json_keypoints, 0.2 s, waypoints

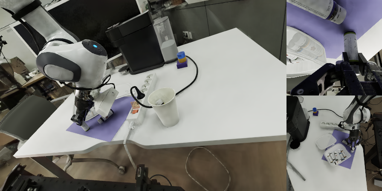R 378 74 60, -6 70 -71, -100 -6 2, 22. Camera 38 -423 357, 76 40 -52, 22 -90 -38
{"arm": {"points": [384.4, -9.3, 145.3, 398.6, 75.6, 59.1, 356.5, 73.2, 60.1]}}

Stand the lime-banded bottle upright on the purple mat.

{"arm": {"points": [382.9, -4.9, 147.9, 387.3, 79.6, 62.3, 367.4, 78.3, 62.3]}}
